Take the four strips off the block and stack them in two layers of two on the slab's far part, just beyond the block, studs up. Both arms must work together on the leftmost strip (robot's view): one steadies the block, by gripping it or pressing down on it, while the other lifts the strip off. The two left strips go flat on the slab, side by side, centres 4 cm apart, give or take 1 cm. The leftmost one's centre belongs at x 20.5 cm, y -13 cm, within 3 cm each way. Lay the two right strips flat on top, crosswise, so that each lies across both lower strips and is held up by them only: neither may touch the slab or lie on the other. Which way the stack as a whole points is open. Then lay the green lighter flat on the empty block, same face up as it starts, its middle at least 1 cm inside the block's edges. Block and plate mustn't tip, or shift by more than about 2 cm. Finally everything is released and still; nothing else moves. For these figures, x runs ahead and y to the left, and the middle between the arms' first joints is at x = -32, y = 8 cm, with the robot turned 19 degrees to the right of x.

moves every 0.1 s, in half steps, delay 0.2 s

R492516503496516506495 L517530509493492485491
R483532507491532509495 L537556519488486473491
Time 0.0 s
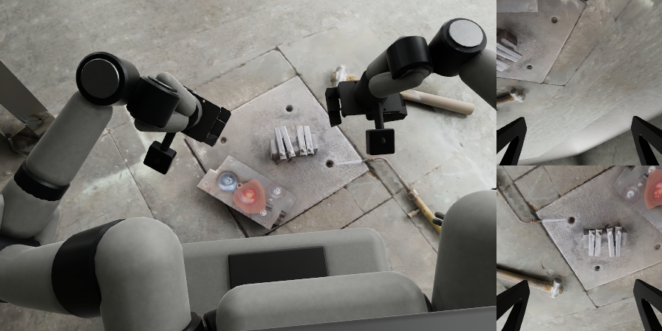C567 R554667343499600504400499493089e617611285 L475655345499585553413474541089e421632270

R475552508489546515490 L558592525481478458481
R469558509486552519493e496514498 L574608526476476450486e569604496
R467562507484554519489e496514500 L580614529474474446479e579600491
R471556514487556515493 L576608530476474446486
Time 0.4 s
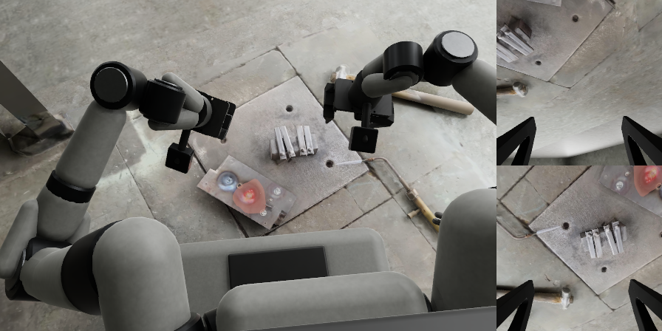C567 R550675345490599498403490523077e616615284 L485670350515589544404501529065e431645270

R466552519489556517489 L578606531477472444478
R465562509484554519492 L580608531476472446485e603572489
R466566503482554519488 L582606529476474446479e587548495
R464564503484556521493 L576602530478474448486
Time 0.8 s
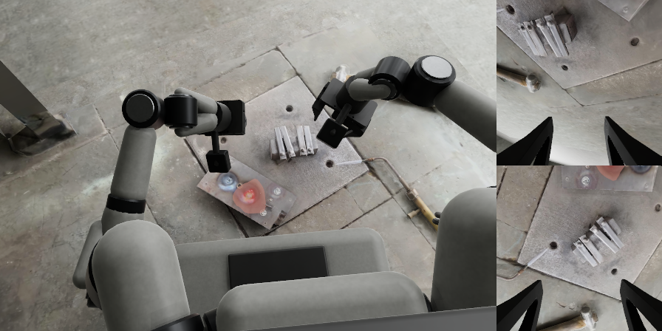C567 R544686350478597497422484560062e615621284 L499693357540585535409540506035e450662269

R461562505484556521489 L576602532476474448480
R462564503482554521493 L578602533476472446487
R461562505484554521489 L560588529483478458487
R461562507484556519493 L544574524488486471494
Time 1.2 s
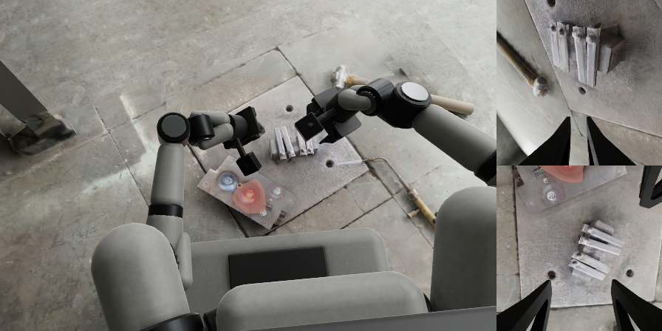C567 R538697353464593500455483588047e611631283 L513717363563571531431569480005e463667271

R463560507484556519489 L522540520497494486500
R461558509484556521493 L509520515
R465558511484558521488 L505510510
R465560511484558521492 L503512506
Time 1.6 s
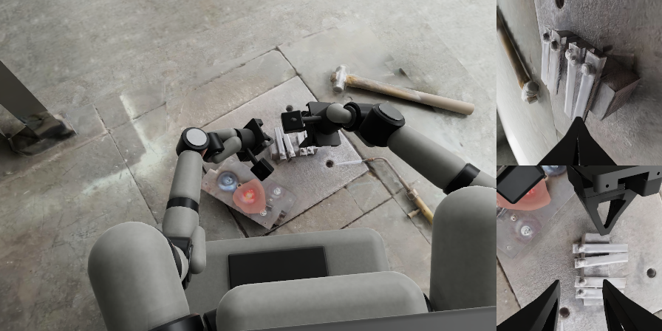C567 R531709355453588508495489599032e605644280 L518729365569565532442576472000e468665277

R467562505487546517492 L504508504
R472564502489536513500 L504504504
R486550501493520507500 L503496506
R494536500498506504500 L506496504
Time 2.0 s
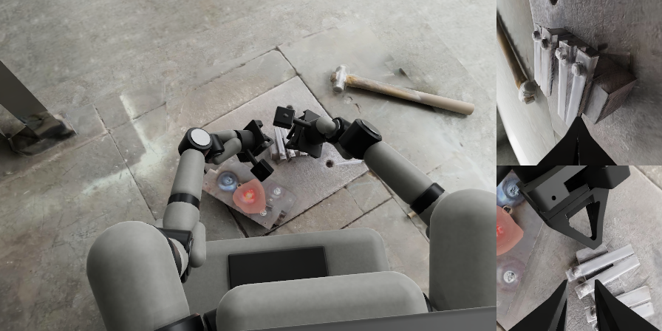C567 R525722358448584518529498596020e596656277 L518732365569565532441576472000e468664279

R500524502 L504496504
R502518502 L504496504
R502514502 L504494504
R502512502 L504494504
